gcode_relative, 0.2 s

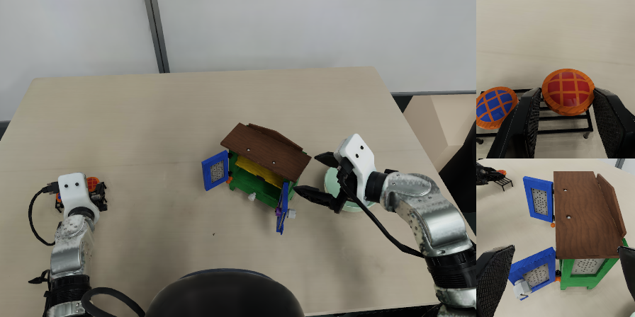R 351 -145 213, 54 74 -40, 81 -59 0, 81. L 430 321 59, 91 22 -34, 23 -97 -1, 39. Camera 19 2 671, 63 -3 -78, -2 -100 2

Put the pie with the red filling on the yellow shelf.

T1 G91 G1 X0.0 Y0.0 Z0.0 A0.0 B0.0 C0.0 S82.0
T2 G91 G1 X-14.2 Y-20.9 Z10.7 A-0.1 B0.2 C-4.4 S0.0
